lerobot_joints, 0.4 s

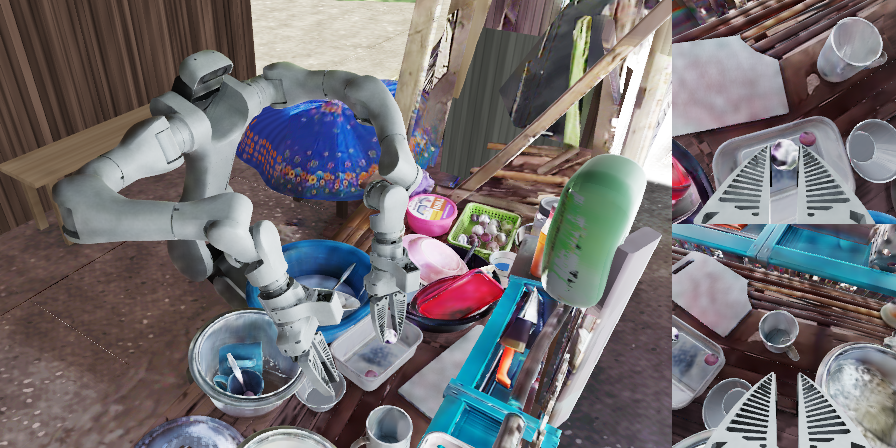R joints 42 -80 -109 -108 112 -66 -23, 413 -348 203, 41 8 -91, 31 -95 6, 27. L joints -30 6 114 -64 -153 50 37, 421 -96 122, 18 -20 -96, -46 -88 10, 35. Base. Camera 803 -963 1080, -43 70 -56, 85 52 0
{"right_j1.pos": 41.7, "right_j2.pos": -80.1, "right_j3.pos": -108.7, "right_j4.pos": -108.2, "right_j5.pos": 111.7, "right_j6.pos": -65.8, "right_j7.pos": -23.1, "right_grip.pos": 23, "left_j1.pos": -30.2, "left_j2.pos": 5.8, "left_j3.pos": 114.0, "left_j4.pos": -63.6, "left_j5.pos": -152.8, "left_j6.pos": 50.4, "left_j7.pos": 36.9, "left_grip.pos": 29, "forward.pos": 0.0, "left.pos": 0.0, "turn_left.pos": 0.0}

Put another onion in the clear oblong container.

{"right_j1.pos": 41.7, "right_j2.pos": -80.1, "right_j3.pos": -108.7, "right_j4.pos": -108.2, "right_j5.pos": 111.7, "right_j6.pos": -65.8, "right_j7.pos": -23.1, "right_grip.pos": 23, "left_j1.pos": -22.2, "left_j2.pos": 3.0, "left_j3.pos": 114.5, "left_j4.pos": -58.8, "left_j5.pos": -144.4, "left_j6.pos": 47.4, "left_j7.pos": 32.2, "left_grip.pos": 26, "forward.pos": 0.0, "left.pos": 0.0, "turn_left.pos": 0.0}
